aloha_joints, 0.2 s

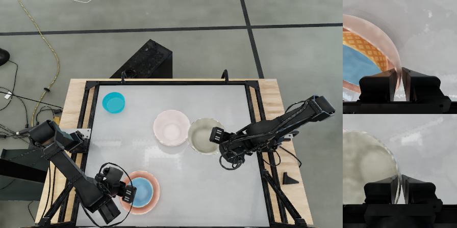R joints 23 72 61 -69 22 -52, -25 -223 161, 29 25 -92, -24 -91 -33, 4. L joints -50 103 67 -58 -23 -123, -192 217 69, 29 -28 -91, 35 92 -17, 5. Camera -284 -2 1008, 42 0 -91, 0 -100 -1
[-0.876, 1.796, 1.173, -1.007, -0.402, -2.139, 0.07, 0.401, 1.265, 1.056, -1.211, 0.380, -0.911, 0.06]

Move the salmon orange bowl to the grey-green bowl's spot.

[-0.876, 1.796, 1.173, -1.007, -0.402, -2.139, 0.00, 0.609, 1.366, 0.962, -1.056, 0.385, -0.815, 0.00]
